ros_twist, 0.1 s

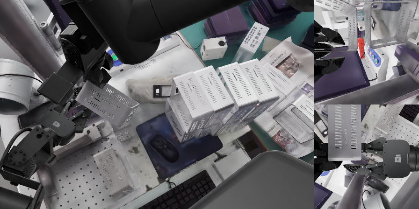R 489 59 254, 14 14 -98, 85 49 19, 3. L 484 78 223, 53 -78 -34, 85 49 19, 34. Camera 157 50 811, 33 -19 -93, -49 -87 0

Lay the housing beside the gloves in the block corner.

right_twist: {linear: {x: 0.000, y: 0.000, z: 0.000}, angular: {x: 0.00, y: 0.00, z: 0.00}}
right_gripper: {position: 0.000}
left_twist: {linear: {x: 0.008, y: -0.010, z: -0.008}, angular: {x: 0.00, y: 0.00, z: 0.00}}
left_gripper: {position: 0.034}
